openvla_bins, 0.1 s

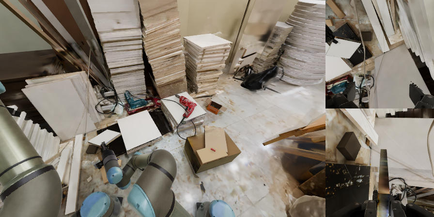R -421 258 890, -56 -34 75, -17 -84 -51, 19. L -685 24 557, 3 30 95, -100 -5 5, 88. Camera 987, 2 -70 -71

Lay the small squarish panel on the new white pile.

152 130 126 130 131 133 0 128 128 128 128 128 128 255
